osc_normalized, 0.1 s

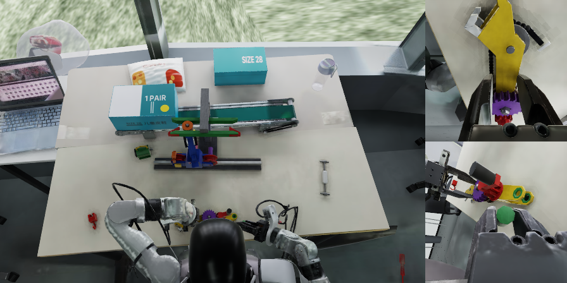R 165 -72 49, 41 83 -38, 35 -52 -78, 17. L 193 77 33, 2 -24 -97, 100 4 1, 24. Camera -30 8 1063, 45 0 -90, -3 -100 -2

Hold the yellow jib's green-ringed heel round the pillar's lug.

[0.000, 0.000, 0.000, 0.000, 0.000, 0.000, 1.00, 0.002, 0.001, -0.002, -0.003, 0.002, 0.000, 1.00]
